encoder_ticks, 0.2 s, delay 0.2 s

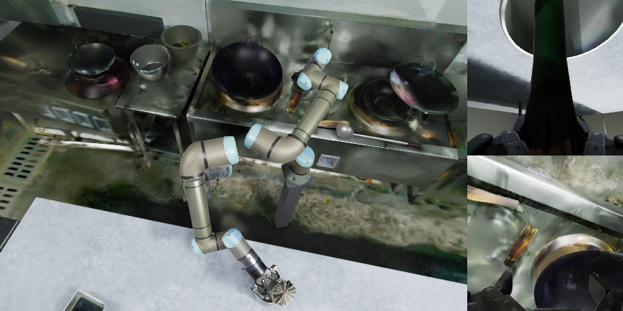R joints 45 -127 112 -95 -71 -40, 369 -359 416, 46 2 -89, 0 100 3, 88. L joints 274 -67 114 -195 -61 -12, -667 -3 245, -71 -54 -46, 57 -82 7, 60. Camera -848 204 1561, 56 -8 -83, -14 -99 0
2563,604,3319,972,1241,1592,88,5162,1286,3340,-176,1349,1917,60

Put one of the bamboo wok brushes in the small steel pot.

2563,604,3319,972,1241,1592,88,5163,1367,3372,-287,1349,1917,21
